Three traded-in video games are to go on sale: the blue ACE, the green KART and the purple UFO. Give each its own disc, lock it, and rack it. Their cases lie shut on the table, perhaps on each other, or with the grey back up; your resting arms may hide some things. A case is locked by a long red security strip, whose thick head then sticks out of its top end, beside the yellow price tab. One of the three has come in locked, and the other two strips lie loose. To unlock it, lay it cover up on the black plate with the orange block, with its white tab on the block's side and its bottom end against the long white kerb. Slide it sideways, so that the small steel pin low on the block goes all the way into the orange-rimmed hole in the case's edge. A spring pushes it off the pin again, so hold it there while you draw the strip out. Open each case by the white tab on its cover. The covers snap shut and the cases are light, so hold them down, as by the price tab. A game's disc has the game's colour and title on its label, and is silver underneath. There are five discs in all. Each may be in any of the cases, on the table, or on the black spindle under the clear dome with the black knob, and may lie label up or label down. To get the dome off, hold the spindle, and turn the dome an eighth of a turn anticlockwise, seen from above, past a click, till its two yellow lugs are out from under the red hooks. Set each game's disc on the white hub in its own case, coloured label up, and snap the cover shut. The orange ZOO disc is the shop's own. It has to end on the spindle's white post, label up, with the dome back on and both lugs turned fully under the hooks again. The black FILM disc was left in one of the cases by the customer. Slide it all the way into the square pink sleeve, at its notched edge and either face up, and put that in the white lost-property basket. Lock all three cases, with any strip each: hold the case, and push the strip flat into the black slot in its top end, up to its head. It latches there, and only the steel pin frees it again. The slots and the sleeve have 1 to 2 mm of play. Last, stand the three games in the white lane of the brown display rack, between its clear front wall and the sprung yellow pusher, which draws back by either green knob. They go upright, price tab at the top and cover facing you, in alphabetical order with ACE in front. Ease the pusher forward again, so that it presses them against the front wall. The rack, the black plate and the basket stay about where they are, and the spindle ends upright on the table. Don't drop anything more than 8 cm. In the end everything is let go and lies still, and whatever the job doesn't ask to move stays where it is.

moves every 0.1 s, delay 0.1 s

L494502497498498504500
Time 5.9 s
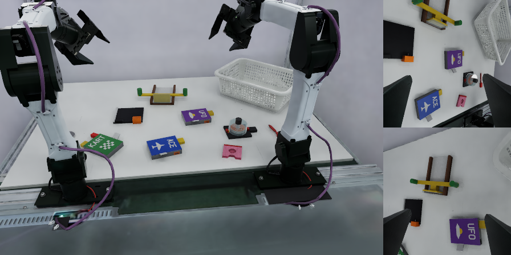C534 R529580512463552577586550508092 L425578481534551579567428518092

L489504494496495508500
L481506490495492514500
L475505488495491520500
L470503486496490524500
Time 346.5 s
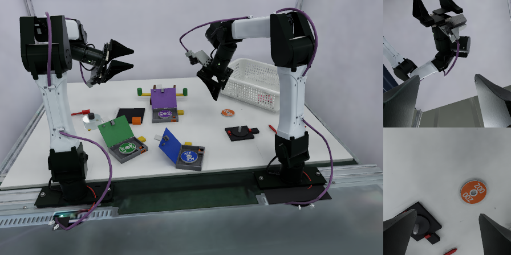C534 R526623489471593522540491591078 L453589484587543525491465593072

R519534517493498502500
R516534514494498503500
R510533511494497503500
R509532510494498504500
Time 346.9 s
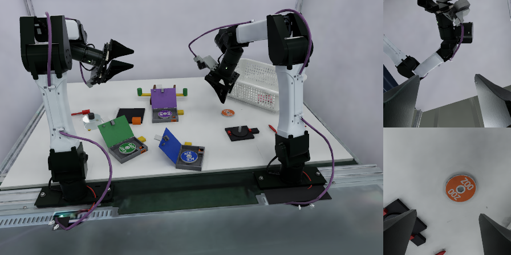C534 R533630495472594520540492591078 L453589484587543525491465593072

R510533508494499503500
R508530506494499503500
R503527503494499504500
R500527500494498504500
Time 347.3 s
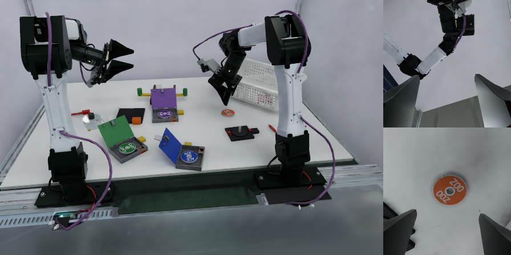C534 R537635499472594519540493591078 L453589484587543525491465593072

R500527498494499504500
R500526497494499503500
R501527497493499503500
R501528496493499503500
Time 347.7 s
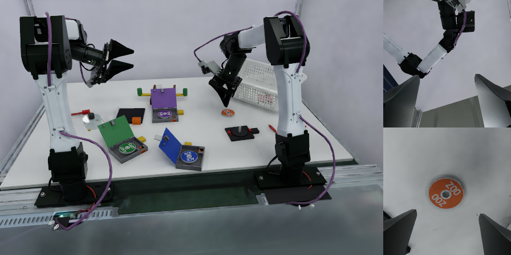C534 R537637500471594519540493592078 L453589484587543525491465593072

R501526496493499503500
R500522495494500503500
R499519494494499503500
R499519493494499503500
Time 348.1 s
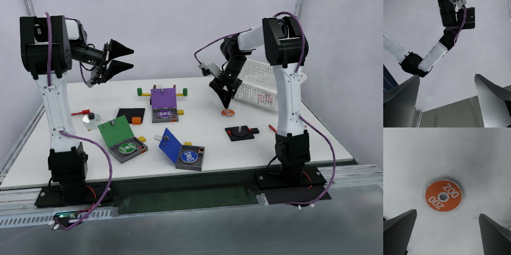C534 R538639501471594519540494592078 L453589484587543525491465593072

R499519493493499503500
R499519492493500503500
R499517493494500503500
R500511494496500502500
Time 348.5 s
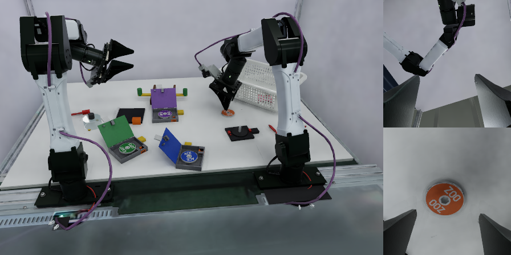C534 R538642500470594516539497592078 L453589484587543525491465593072

R499503498
R498498501
R499498502
R500498501
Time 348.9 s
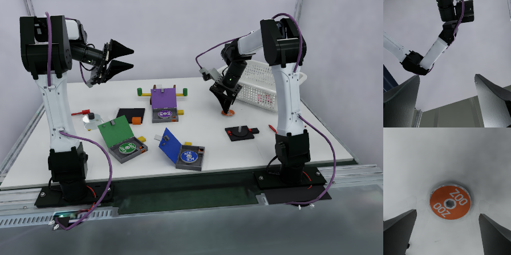C534 R538644499468594513539500592078 L453589484587543525491465593072

R500498502
R500498501
R500498501
R500498501
R500498501
R500498501
R500498501
R499503502
R499507503
R498510503501500500500
R498511502
R499514500
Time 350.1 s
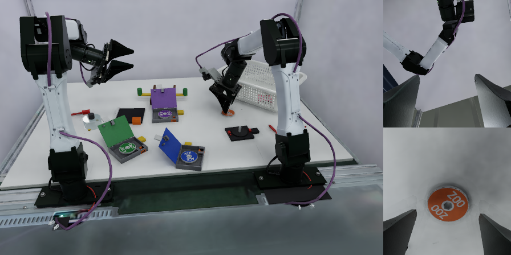C534 R537645500468594515539499592078 L453589484587543525491465593072

R500516497
R501518495
R501518494
R501514494
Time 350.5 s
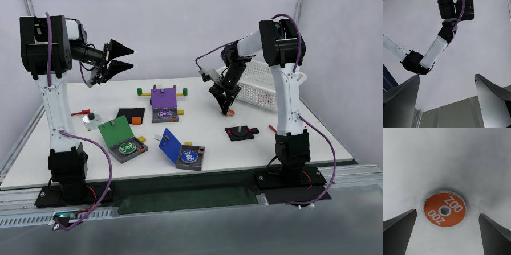C534 R537647500468593515539498592078 L453589484587543525491465593072

R501511495
R500509495
R500508496
R501508495
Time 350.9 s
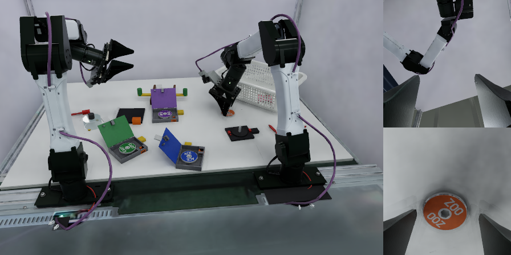C534 R537648500468593516539498592078 L453589484587543525491465593072

R501507495
R501506496
R500502498
hold
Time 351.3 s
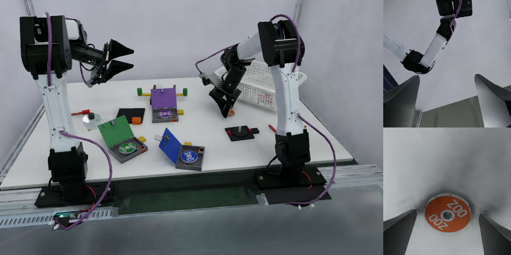C534 R537650499468594514539500592078 L453589484587543525491465593072

hold
hold
R500500500500500500460
R500500500500500500460
R500500500500500500460
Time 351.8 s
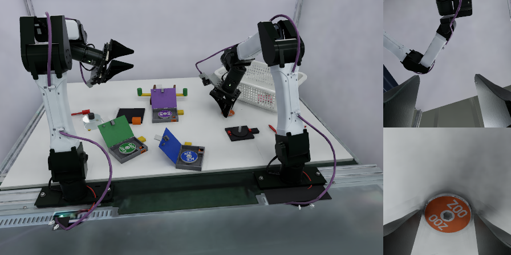C534 R537650499468594514539499592061 L453589484587543525491465593072

R500500500500500500460
R500500500500500500460
R500500500500500500460
R501495498499500499490
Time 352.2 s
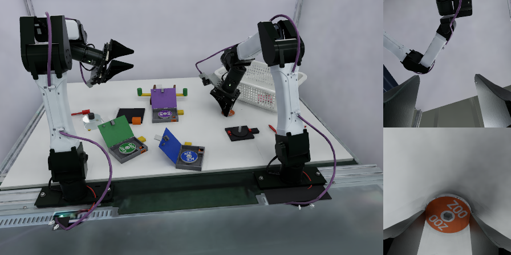C534 R537650499468594514539499592055 L453589484587543525491465593072

R502490496498500499490
R502483495
R502476496
R502468493
R503461493502501500490
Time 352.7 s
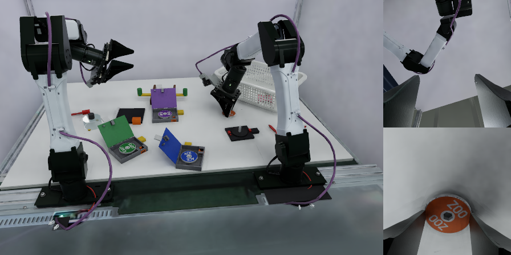C534 R538650497469595511539502592055 L453589484587543525491465593072

R504456483505502501490
R505454473507503501490
R505463473505503501490
R505473468503503501490
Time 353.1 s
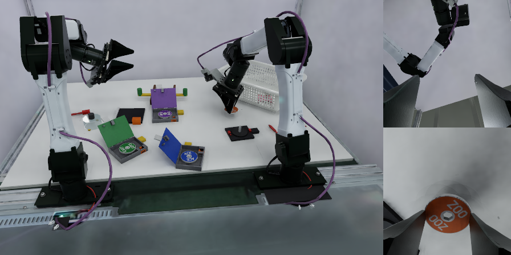C534 R540641492469594513540500592055 L453589484587543525491465593072

R506482466502503500490
R509487461501503500490
R508484461503503501490
R506482465505504502490
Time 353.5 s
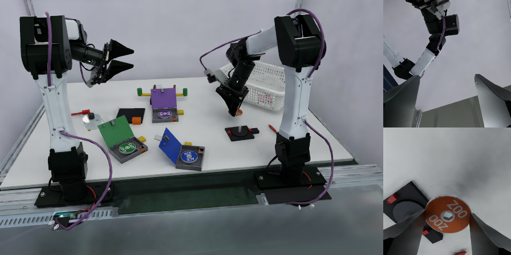C534 R542638480470594513542501591055 L453589484587543525491465593072

R505486469504504501490
R503491475504503501490
R501496482504503501490
R501499484504503501490
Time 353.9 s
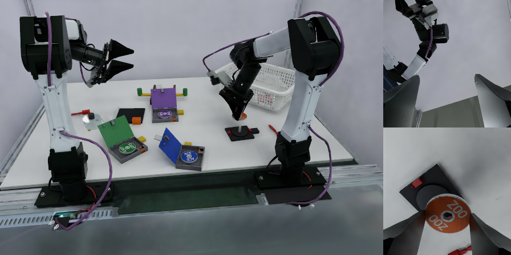C534 R543636469470594515543500590055 L453589484587543525491465593072

R500498489504502502490
R499497496505502502490
R499498500505501502490
R498500501504501501490
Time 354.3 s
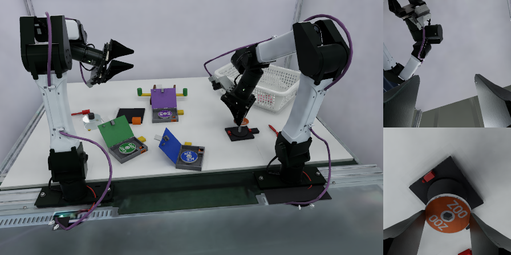C534 R544638464470594515545500590055 L453589484587543525491465593072

R498500500504500501490
R498500502504500501490
R498501503503501501490
R499499504504501501490
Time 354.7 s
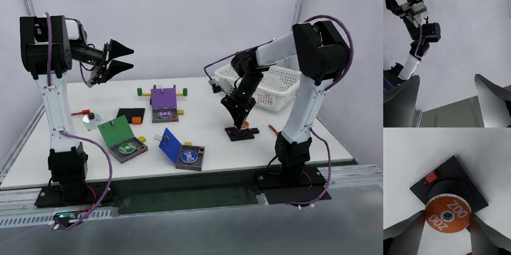C534 R544640462470594515544500590055 L453589484587543525491465593072

R498497505504501501490
R499497504503501501490
R498495504503501501490
R498495504503501501490
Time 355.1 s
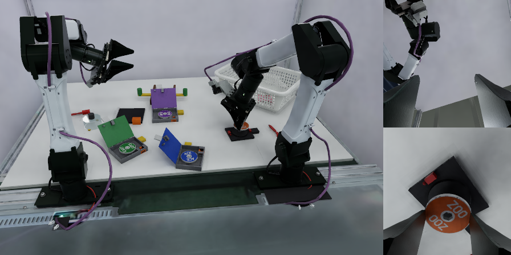C534 R544641462470594516544499590055 L453589484587543525491465593072

R499495503
R499495503
R499496502
R499497501
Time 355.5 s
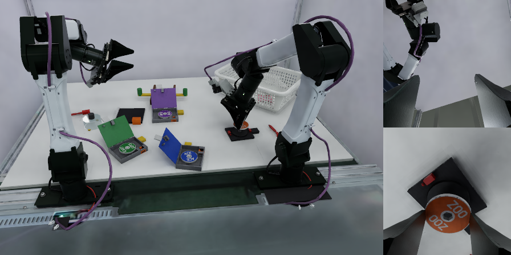C534 R544640463469594517545498589055 L453589484587543525491465593072

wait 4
R501503499498500499490
R501506498497500499490
R501507497497500499490
R501510496496500498490
R501513496494500498490
R502515495493500497490
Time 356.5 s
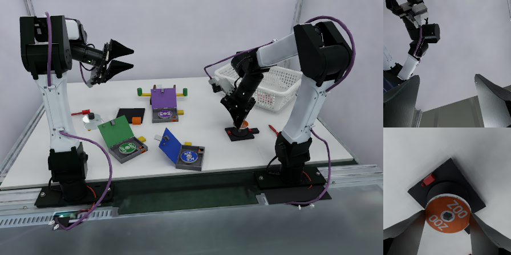C534 R544640463469594518545498589055 L453589484587543525491465593072

R501514496494500498490
R501509497496500498490
R501506498497500499490
R501505498
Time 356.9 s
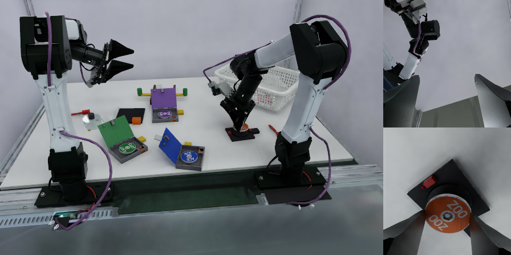C534 R544642462471594515545500589055 L453589484587543525491465593072

R501506498
R501505498
R501505498
R500503498
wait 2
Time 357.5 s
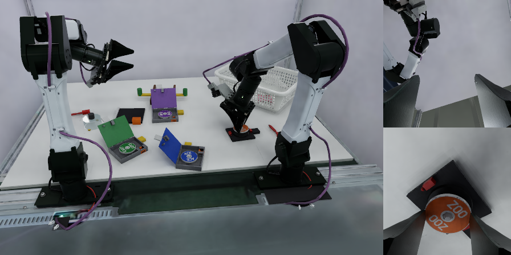C534 R544644462472595513545501589055 L453589484587543525491465593072

hold
R500502500
R499504502501500500490
R499506501
R499508501
R500507500500500500490
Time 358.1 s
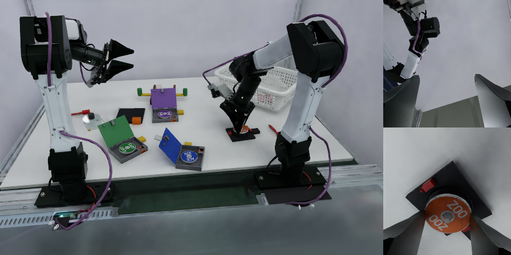C534 R544645462472595513545502589055 L453589484587543525491465593072

R500505500
R500503500
hold
R500501500501500500514
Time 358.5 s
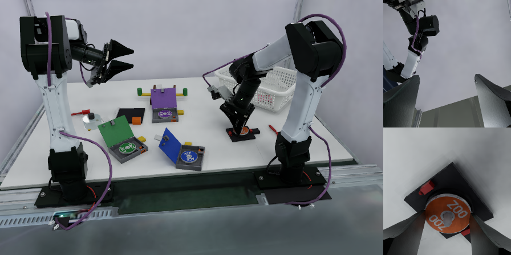C534 R544646462472595512545502589055 L453589484587543525491465593072

R500501500501500500514
R500501500501500500514
hold
hold
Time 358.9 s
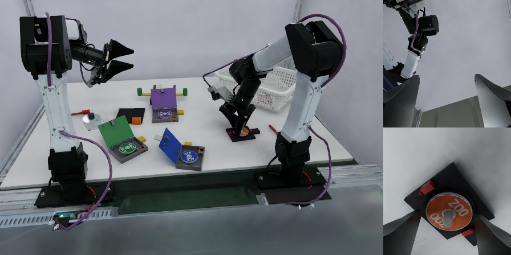C534 R545647461472595512545502589067 L453589484587543525491465593072

R499499501
hold
R501495498499500500500
R502490496
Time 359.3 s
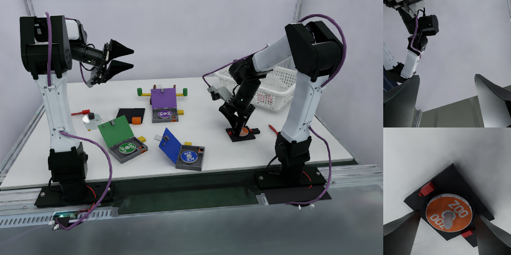C534 R544647462472595512545502589068 L453589484587543525491465593072

R503482496
R503475496498500499500
R506466498499503501494
R508459501500506502494
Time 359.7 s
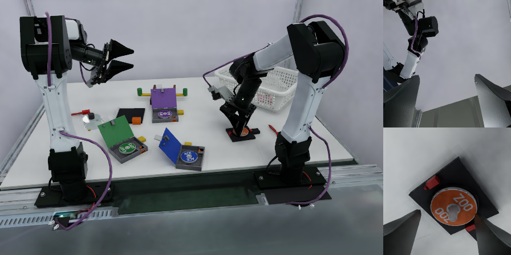C534 R545644460472596511545503589067 L453589484587543525491465593072

R517459502503512504489
R523461502504517507492
R531469501505520508488
R533476499506522509492
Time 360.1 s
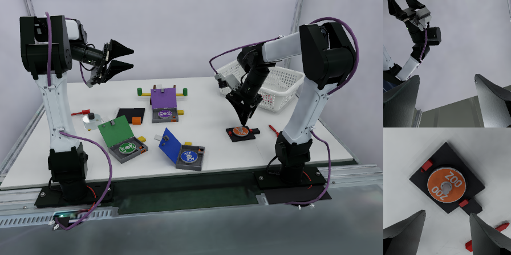C534 R550634462471594519555500584055 L453589484587543525491465593072

R534486495505522509489
R535496491504522508493
R535501493505521508488
R534503497507521508492
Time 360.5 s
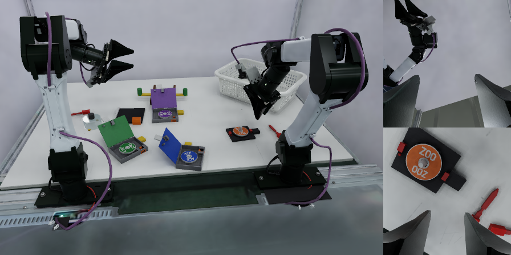C534 R562630461473590533574498567042 L453589484587543525491465593072

R535506501510521508495
R533508503511520507500
R523506505509514506500
R517507506509510505500
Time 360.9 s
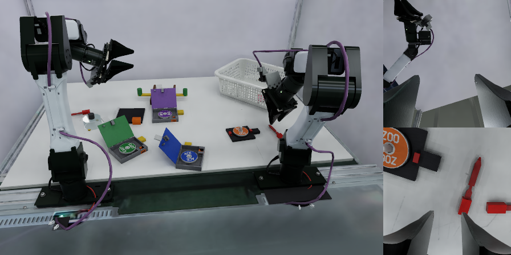C534 R575634458478587544588498547036 L453589484587543525491465593072

R512507507508508504500
R513510505507508504500
R512508506507507503500
R508503508506504502500
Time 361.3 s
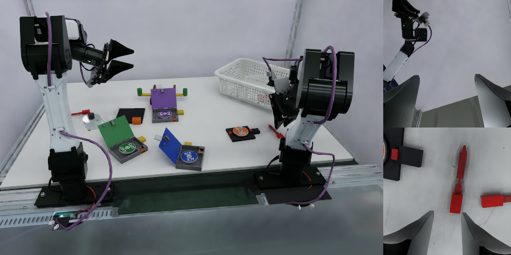C534 R580638457482585549593499537036 L453589484587543525491465593072

R504502507506502502500
R502501507505501502500
R502504504504501502500
R502505504503501502500
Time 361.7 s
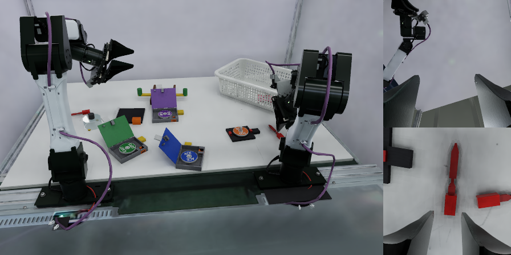C534 R582641457483584552594498534036 L453589484587543525491465593072

R502505504503501502500
R502505504503501502500
R501504504502501502500
R500502504502500502500
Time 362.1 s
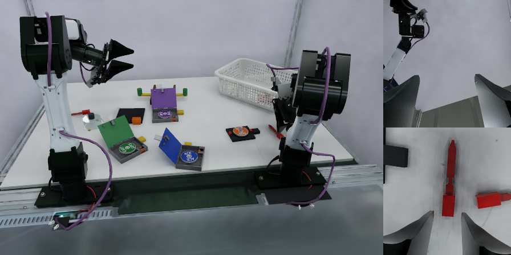C534 R583643457484583553595498532036 L453589484587543525491465593072

R500500504502500502500
R499499504502500502500
R499499503502500503500
R499499503502500503500
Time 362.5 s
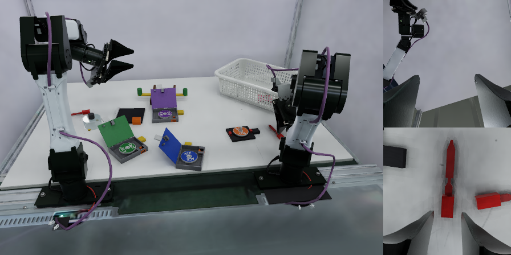C534 R583643457484583553595498532036 L453589484587543525491465593072

R499499503
R499500502
hold
hold
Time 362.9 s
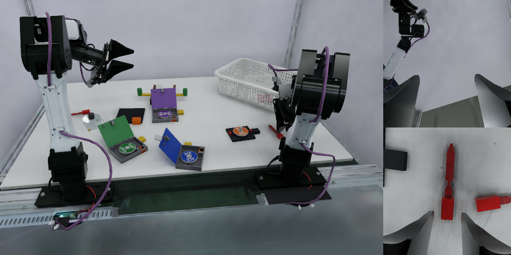C534 R582643458482582555595499532036 L453589484587543525491465593072

hold
hold
R501505500
R501509501
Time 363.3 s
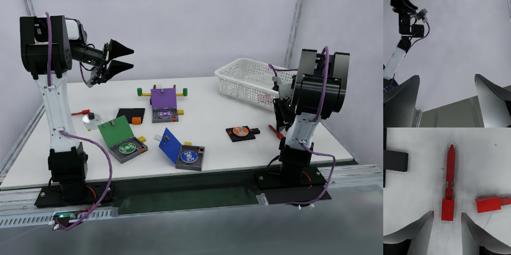C534 R582643458482582555595500532036 L453589484587543525491465593072

R500512501
R501508502
R501506503
R501505503
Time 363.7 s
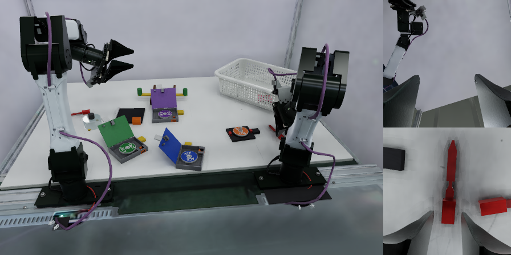C534 R582646458481582554595501532036 L453589484587543525491465593072

R500508501
R500509499
R500507500
R500503501
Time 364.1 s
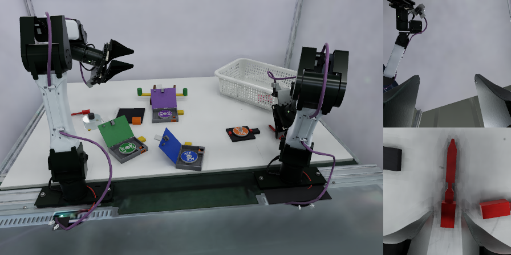C534 R582649458482582554595500532036 L453589484587543525491465593072

R501501502
hold
hold
hold
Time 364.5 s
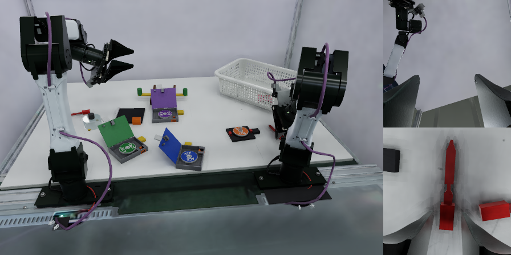C534 R582649458482582555595500532036 L453589484587543525491465593072

hold
R500500499499500500463
R500500499499500500464
R499501499499500500478
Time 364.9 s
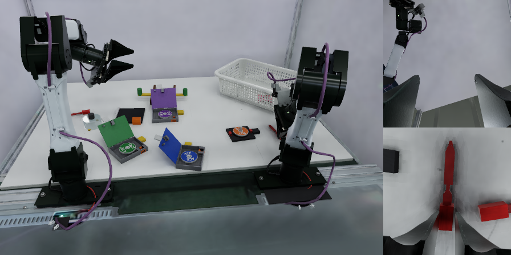C534 R582649458482581555595499532018 L453589484587543525491465593072

R499501499499500500485
R499501499499500500485
R500501499499500500485
R499495495497500501490
R497490491495500501490
R497485491496496500490
R498480493498491499490
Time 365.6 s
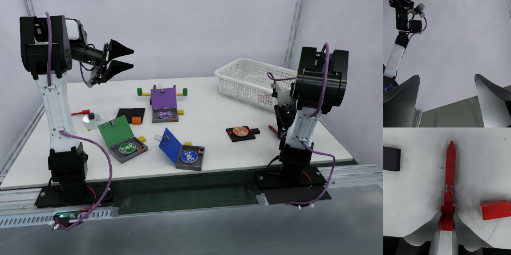C534 R582649457481583553595501532015 L453589484587543525491465593072

R501479496501485498490
R501480497503479498490
R501484495505478499490
R500488494505477500490
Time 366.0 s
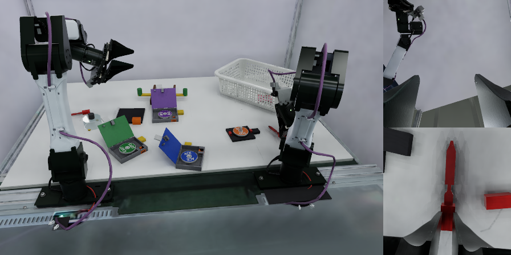C534 R582646454477584548591501542015 L453589484587543525491465593072

R499491496505480501490
R500492499506482501490
R500494503506487501490
R501496505506491501490
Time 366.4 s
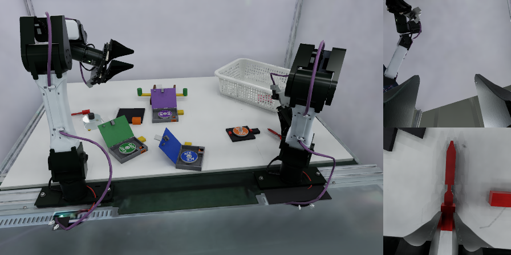C534 R583647451469584545583501555015 L453589484587543525491465593072

R500497507505494500490
R500499506504496501490
R500501506504497501490
R499503505504498501490
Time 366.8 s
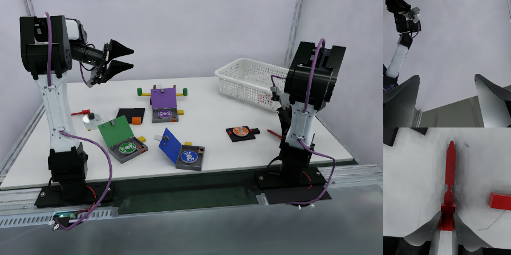C534 R583648451467583544581501559015 L453589484587543525491465593072

R499503504503498501490
R498501503503499501490
R499499504503499501490
R499498504503499501490
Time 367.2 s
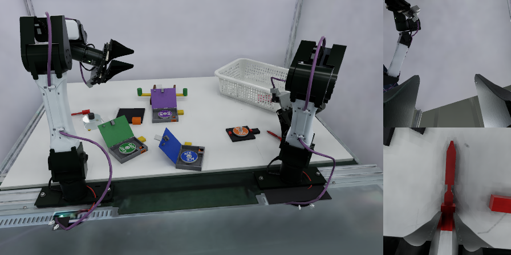C534 R583649451466583545581501559015 L453589484587543525491465593072

R498498503503499501490
R498498503503499501490
R498498502
R499498502
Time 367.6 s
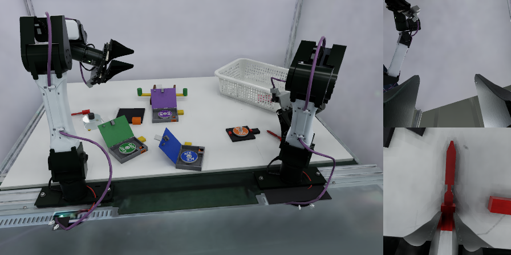C534 R583649451466582545580501560015 L453589484587543525491465593072

R500498502
R500498501
hold
hold
